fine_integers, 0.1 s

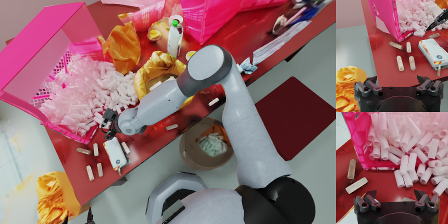R 558 67 81, 47 36 -81, 56 -82 -4, 84. L 291 329 132, 76 -22 -61, -28 -96 0, 90. Camera 173 -32 907, 31 -23 -92, -59 -81 0
55772,6663,8108,-26718,-8083,-8561,8427,29096,32912,13158,26844,-3792,13246,8980

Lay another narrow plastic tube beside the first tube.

56504,4140,6794,-28285,-5588,-8333,8499,29096,32912,13158,26844,-3792,13246,8980
